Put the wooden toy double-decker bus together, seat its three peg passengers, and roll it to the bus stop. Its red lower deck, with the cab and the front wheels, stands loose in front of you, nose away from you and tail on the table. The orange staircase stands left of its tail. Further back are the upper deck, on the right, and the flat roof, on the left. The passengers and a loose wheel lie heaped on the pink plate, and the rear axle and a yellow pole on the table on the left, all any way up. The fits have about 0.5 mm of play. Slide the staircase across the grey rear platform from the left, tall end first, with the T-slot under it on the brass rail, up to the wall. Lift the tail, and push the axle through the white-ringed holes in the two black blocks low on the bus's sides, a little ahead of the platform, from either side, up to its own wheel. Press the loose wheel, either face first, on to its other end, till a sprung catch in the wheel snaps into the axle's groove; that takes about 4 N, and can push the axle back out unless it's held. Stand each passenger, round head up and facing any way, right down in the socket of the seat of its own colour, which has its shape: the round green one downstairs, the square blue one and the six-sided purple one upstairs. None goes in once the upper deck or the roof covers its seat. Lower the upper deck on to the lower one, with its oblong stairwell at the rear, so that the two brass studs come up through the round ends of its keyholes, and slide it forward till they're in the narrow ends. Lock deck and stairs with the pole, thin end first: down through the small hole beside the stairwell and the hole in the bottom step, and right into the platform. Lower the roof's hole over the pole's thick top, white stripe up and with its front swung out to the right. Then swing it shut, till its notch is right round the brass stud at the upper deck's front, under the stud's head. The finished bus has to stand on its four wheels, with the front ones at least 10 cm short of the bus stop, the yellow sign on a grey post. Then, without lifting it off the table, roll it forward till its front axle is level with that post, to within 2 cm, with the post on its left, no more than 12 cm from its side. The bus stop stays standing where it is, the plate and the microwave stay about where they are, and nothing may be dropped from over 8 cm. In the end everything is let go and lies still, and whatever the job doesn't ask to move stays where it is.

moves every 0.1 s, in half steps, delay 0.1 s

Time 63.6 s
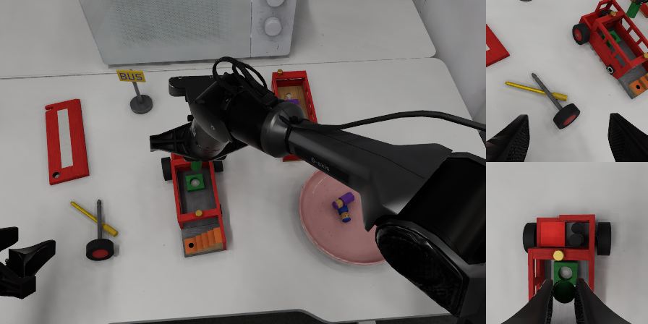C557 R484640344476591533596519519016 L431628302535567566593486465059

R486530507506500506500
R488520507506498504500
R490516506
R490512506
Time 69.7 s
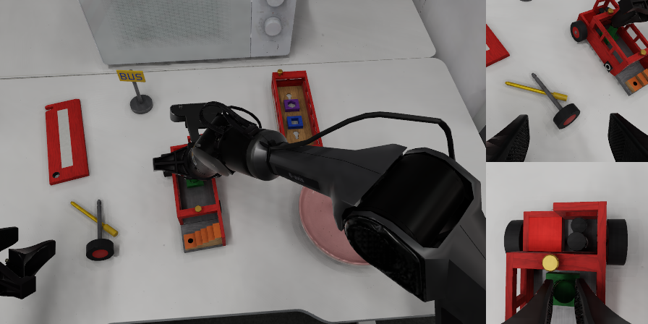C557 R481653347475588540596518521016 L431628302535567566593486465059

R504506494508500492500
R504506494508500492500
R504506494508500492500
R506508492508502492500
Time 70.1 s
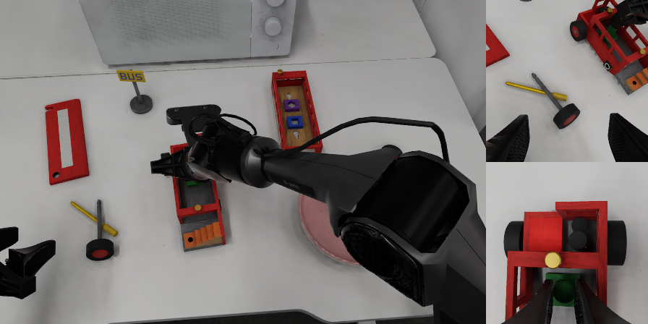C557 R481653348478587544597514521016 L431628302535567566593486465059

R506508492508502490500
R506508492510502490500
R506508492510500490500
R506508492510502490500
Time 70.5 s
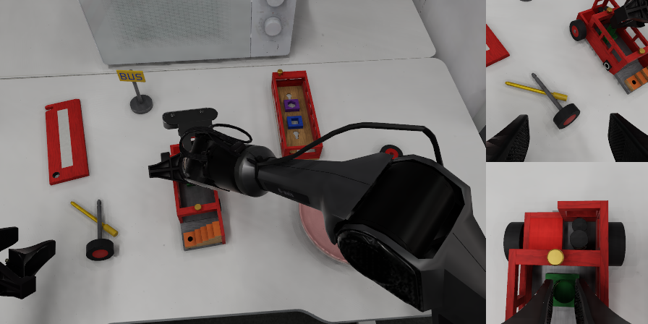C557 R481653347481585549597510521016 L431628302535567566593486465059

R506510492510502490500
R506510490511502488500
R506510490511502488500
R507510488511502488500
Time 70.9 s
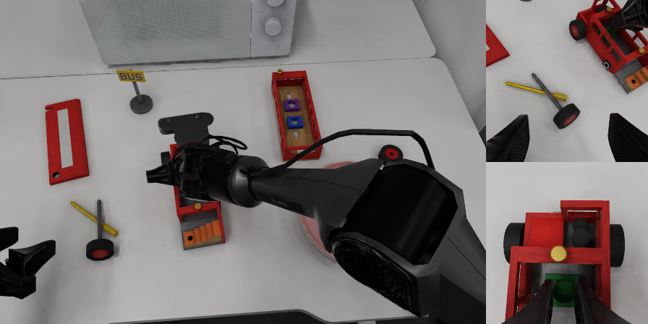C557 R480654347484582556598505521016 L431628302535567566593486465059

R507510488511502488500
R506510490508502490500
R506508490504502492500
R506506492
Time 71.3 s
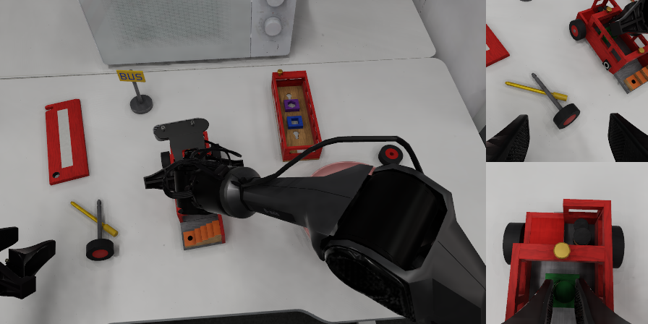C557 R480654347486579559598501521016 L431628302535567566593486465059

R506506492
R506506492
R506506492
R506504492
R506504494
